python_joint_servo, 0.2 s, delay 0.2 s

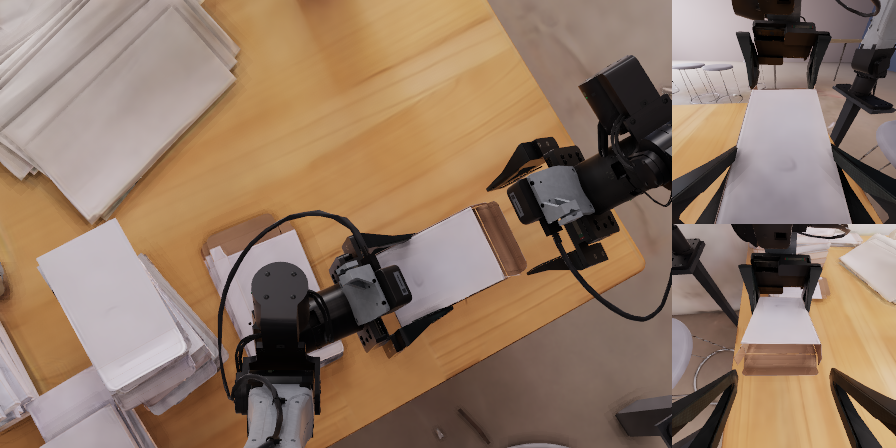R joints 2 94 58 -43 -49 -76, 305 -172 115, 11 76 -64, 99 -12 2, 98. L joints -31 126 59 43 64 20, 317 -60 81, -12 -98 -17, -99 12 2, 86. Camera 206 120 1264, 17 -11 -98, -52 -86 0
right.servo_j([0.033, 1.640, 1.019, -0.748, -0.855, -1.334])
right.gripper.move(0.098)
left.servo_j([-0.548, 2.193, 1.030, 0.754, 1.113, 0.355])
left.gripper.move(0.086)

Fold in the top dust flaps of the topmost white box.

right.servo_j([0.034, 1.655, 1.014, -0.753, -0.868, -1.328])
left.gripper.move(0.083)
